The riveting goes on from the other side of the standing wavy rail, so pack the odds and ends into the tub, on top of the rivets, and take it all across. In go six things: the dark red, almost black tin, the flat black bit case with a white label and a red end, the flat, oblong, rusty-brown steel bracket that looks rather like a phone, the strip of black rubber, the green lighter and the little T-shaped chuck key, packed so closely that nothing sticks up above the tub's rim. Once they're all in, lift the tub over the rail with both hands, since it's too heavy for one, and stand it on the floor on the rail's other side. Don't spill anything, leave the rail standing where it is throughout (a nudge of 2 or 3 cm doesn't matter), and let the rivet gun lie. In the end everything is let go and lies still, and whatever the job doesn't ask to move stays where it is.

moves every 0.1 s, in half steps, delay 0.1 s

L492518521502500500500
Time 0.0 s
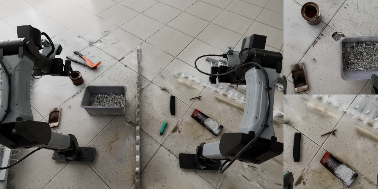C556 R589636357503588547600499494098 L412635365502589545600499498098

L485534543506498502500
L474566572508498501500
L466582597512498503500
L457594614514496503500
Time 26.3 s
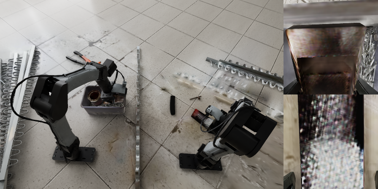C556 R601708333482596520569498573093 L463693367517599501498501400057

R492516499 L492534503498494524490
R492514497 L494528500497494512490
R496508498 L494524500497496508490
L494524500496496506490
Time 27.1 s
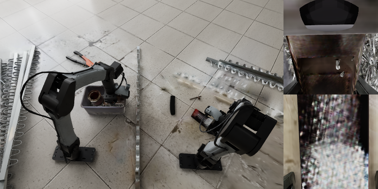C556 R600710333481596519569500572093 L462697367504600500500500400057

hold
hold
L498502496
L498502496
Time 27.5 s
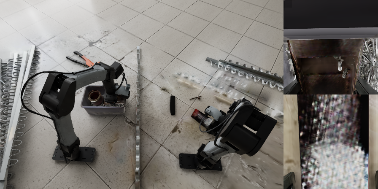C556 R600710333481596519569500572093 L462697368503600501500501400057

L498502496
L498502496
L498502496
L498500496
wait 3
R500502498500498500460 L500500498498500500514
R500502498500498500460 L500500498500500500509
R502502500502500498460 L500500500500500500507
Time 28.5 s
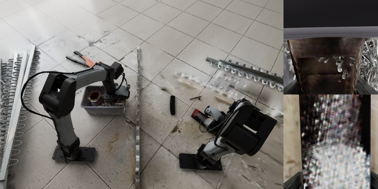C556 R600710333480596519569500573072 L462698368503600501500501400062

R502502498500500498460
R502502498500500498460
R502502498500500498460
hold
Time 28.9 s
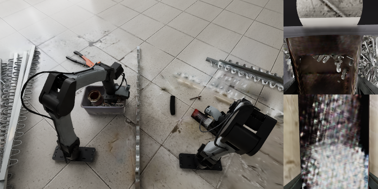C556 R600710333480596519569500573068 L462698367503600500500500400065

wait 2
L500468498498500500500
L497438492
R482480499498506506490 L500406498
R460458499497514512490 L500386500502500498500
R410438507492534531490 L502388496515498489500
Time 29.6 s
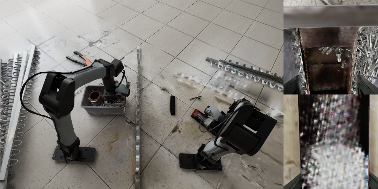C556 R599709334480596518569500572068 L463691369503600500500500400065

R371422514492552545490 L501402488528498478500
R343414521491568557490 L534422471508476473500
R331412524489578565490 L574440466485456467500
R329414522485586569490 L628454470455428461500
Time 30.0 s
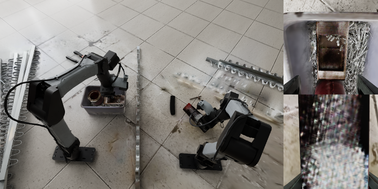C556 R581701337469593520579514559068 L464676367511599510505510401065

R329414522482588572490 L656462465432410457500
R334410529482592574490 L670462462416398457500
R339406541486594573490 L671458456410392455500
R339404547486596573490 L667452457408392455500
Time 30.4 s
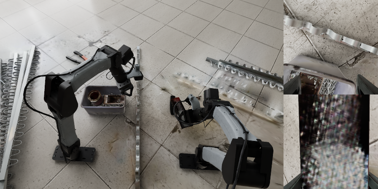C556 R554692337452584525587541529068 L489670365531595494542481411065

R334398551486598577490 L665448459408392455500
R354404550485592569490 L640454469421406464500
R375408548487584563490 L619462480433420469500
R422420550496568548490 L578472494454446480500
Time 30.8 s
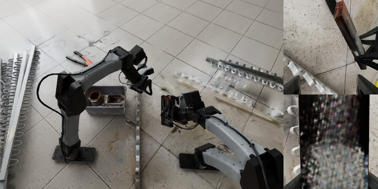C556 R531686337442575531578562496068 L510665359553582480569444454065

R466430555505552534490 L546484504473466486500
R496444554512538521490 L525492506483482491500
R502450544515524515490 L514498505492492495500
R499452538517514511490 L510500503494496494500
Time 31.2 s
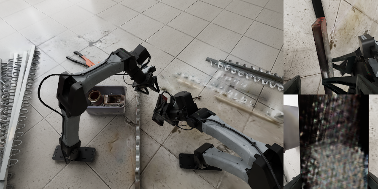C556 R524683339441571538567570476068 L517662358561577480573436476065

R499454534519510511490 L510502503
R498456528519506509490 L508504503
R498462522517504507490 L504506502
R497472516512502503490 L502506502
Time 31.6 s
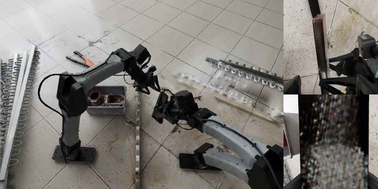C556 R524680341441568543565572475068 L518662358563575479572434478065

R497482510506500502490 L500504500
R498488506
R498492502
hold
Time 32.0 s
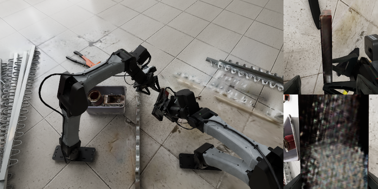C556 R523677343440565547563575477068 L519663359563575478571433478065

hold
R498502498
R498502496
R500502496
R500504496
R500504496
R500504498
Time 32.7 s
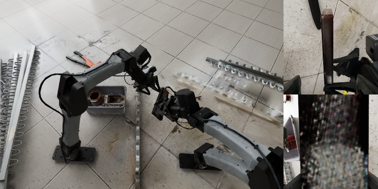C556 R523676344440564547563575478068 L519663359563574478571433478065

R500504498
R500504498
R500504498 L514514499502502502480
R502504500 L528528498500502502480
L540542495500502502489
L548552492
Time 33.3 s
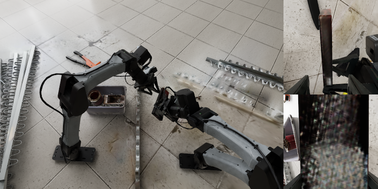C556 R523677344440565547563574478068 L520664358563574478571433478046

L543552491
L540550493
L528534502
L519518509502494502500
